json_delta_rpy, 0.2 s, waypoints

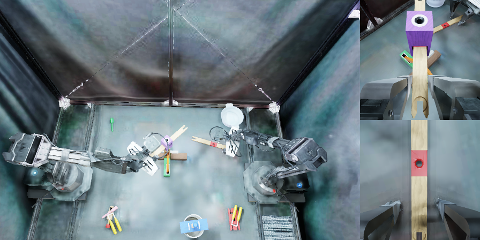R 183 -292 14, 8 25 -97, 96 -28 1, 47. L 69 61 216, 47 -46 -76, -71 -70 -2, 21. Camera -253 -18 1228, 43 -3 -90, 1 -100 3

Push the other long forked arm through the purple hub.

{"right": {"position": {"x": -1.9, "y": 0.7, "z": -0.9}, "rotation": {"roll": 0.0, "pitch": 0.1, "yaw": 0.1}}, "left": {"position": {"x": -0.2, "y": -0.2, "z": 0.0}, "rotation": {"roll": -0.1, "pitch": 0.1, "yaw": 0.0}, "grip": 0.00}}
